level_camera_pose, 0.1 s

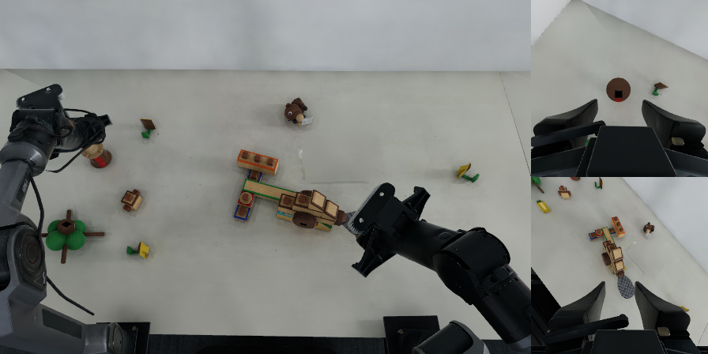R 171 618 200, -30 82 49, 66 -20 73, 45. L -402 695 410, -22 88 43, 89 0 45, 71. Camera 849, 0 91 42, 100 0 0
R543655300470582549566480573045 L399674353478588543589500545071

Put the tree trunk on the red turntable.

R543654300469580551566479572045 L397676355477587544589500546072
